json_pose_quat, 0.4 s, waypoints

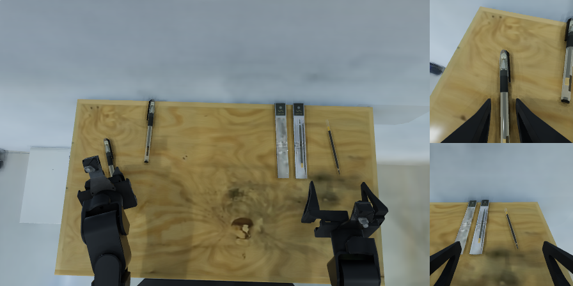R 443 -228 86, 93 1 -36, 1 -100 -1, 99. L 470 243 20, 68 20 -70, 27 -96 -1, 30. Camera 364 10 816, 22 1 -98, 2 -100 0
{"right": {"position": [0.443, -0.228, 0.086], "rotation": [0.006, -0.823, 0.001, -0.567], "gripper": 0.099}, "left": {"position": [0.470, 0.243, 0.020], "rotation": [0.058, -0.914, -0.124, -0.381], "gripper": 0.030}}

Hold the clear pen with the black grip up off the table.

{"left": {"position": [0.470, 0.241, 0.008], "rotation": [0.054, -0.916, -0.129, -0.377]}}
